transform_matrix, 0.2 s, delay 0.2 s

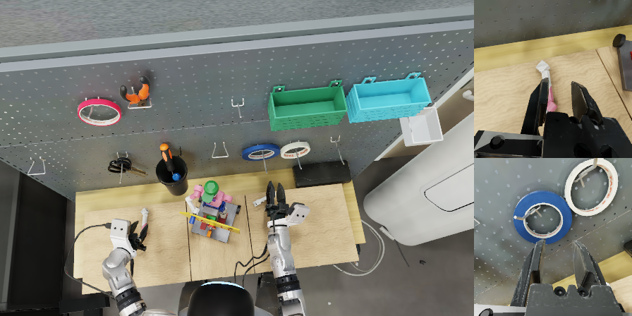R 391 -105 232, 99 11 -4, 6 -79 -60, 31. L 264 296 114, 80 -17 -58, -20 -98 0, 28. Camera 75 -10 1257, 36 2 -93, 8 -100 1
right matrix: 0.103 0.064 0.993 0.391 -0.597 -0.794 0.113 -0.105 0.795 -0.605 -0.044 0.232; gripper: 0.031
left matrix: 0.568 -0.205 0.797 0.264 -0.116 -0.979 -0.169 0.296 0.815 0.003 -0.579 0.114; gripper: 0.028

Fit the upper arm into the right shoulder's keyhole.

right matrix: 0.293 -0.392 0.872 0.378 -0.841 -0.540 0.039 -0.102 0.455 -0.745 -0.488 0.129
left matrix: 0.661 0.047 0.749 0.257 0.256 -0.952 -0.167 0.312 0.705 0.303 -0.641 0.081; gripper: 0.029
